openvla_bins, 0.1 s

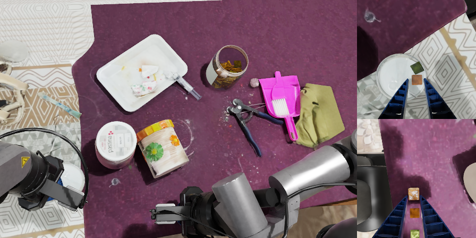R 2 243 809, -42 29 86, -5 -96 29, 22. L -303 176 781, 7 40 91, -38 86 -34, 27. Camera 859, 17 -30 -94

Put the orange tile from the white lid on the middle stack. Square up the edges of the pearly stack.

129 127 125 128 128 128 69 128 128 128 128 128 128 68
